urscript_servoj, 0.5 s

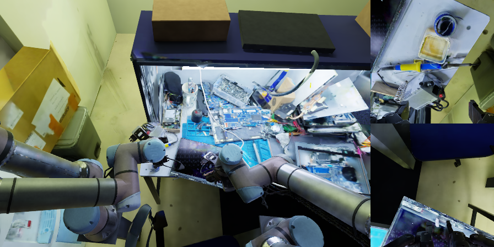R joints 120 -98 143 -135 -90 16, 212 -117 49, 0 0 -100, -24 97 0, 22. L joints 17 -108 143 -121 -56 -98, 351 214 122, 53 23 -82, -40 92 0, 87. Camera -85 32 992, 54 3 -84, 8 -100 2
servoj([2.0880, -1.7106, 2.4918, -2.3478, -1.5650, 0.2876]) # right
rq_move(192) # right
servoj([0.2967, -1.8808, 2.4993, -2.1064, -0.9761, -1.7024]) # left
rq_move(2) # left

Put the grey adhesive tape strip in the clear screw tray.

servoj([2.0840, -1.6758, 2.5099, -2.3995, -1.5655, 0.2841]) # right
rq_move(1) # left
